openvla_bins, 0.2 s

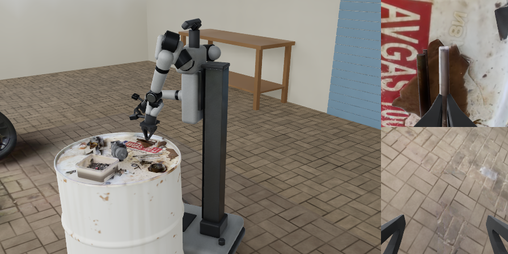R -363 -101 2843, -59 48 65, 40 -53 75, 89. L -218 56 2078, -19 89 41, 38 -32 87, 4. Base. Camera 794, 0 -94 -34

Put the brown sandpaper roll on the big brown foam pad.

128 128 128 128 128 128 252 128 128 128 128 128 128 56 128 128 128
